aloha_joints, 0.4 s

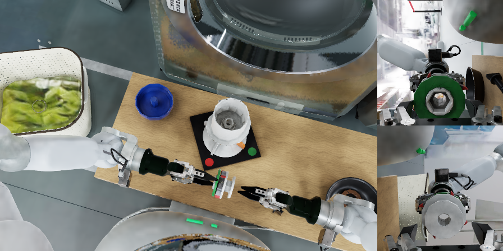R joints -15 37 -77 75 -68 21 66, 293 -73 284, 2 100 -1, -2 1 100, 73. L joints 17 -42 75 -75 66 -22 -60, 295 9 285, -2 -100 0, 0 0 -100, 70. Camera 105 22 1264, 31 8 -95, 26 -97 0
[0.289, -0.736, 1.316, -1.315, 1.158, -0.392, -1.048, 0.72, -0.268, 0.641, -1.346, 1.307, -1.181, 0.371, 1.152, 0.75]

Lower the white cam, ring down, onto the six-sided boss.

[0.289, -0.736, 1.316, -1.315, 1.158, -0.392, -1.048, 0.57, -0.278, 0.667, -1.337, 1.317, -1.171, 0.343, 1.128, 0.76]
